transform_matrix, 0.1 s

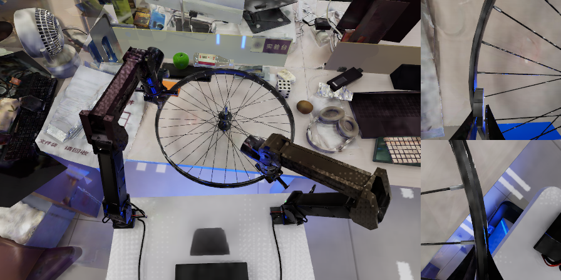R 131 -216 85, 11 -19 -98, -83 -56 2, 10. L 407 183 158, 11 -2 -99, -16 -99 0, 8. Camera -162 -8 896, 47 0 -88, -3 -100 -1
right matrix: 0.548 -0.830 0.107 0.131 -0.808 -0.558 -0.187 -0.216 0.215 0.016 -0.976 0.085; gripper: 0.010
left matrix: 0.981 -0.158 0.112 0.407 -0.157 -0.987 -0.015 0.183 0.113 -0.003 -0.994 0.158; gripper: 0.008

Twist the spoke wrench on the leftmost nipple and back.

right matrix: 0.591 -0.794 0.143 0.142 -0.767 -0.608 -0.203 -0.225 0.248 0.010 -0.969 0.086; gripper: 0.000
left matrix: 0.981 -0.157 0.113 0.407 -0.156 -0.988 -0.014 0.182 0.114 -0.004 -0.993 0.159; gripper: 0.000
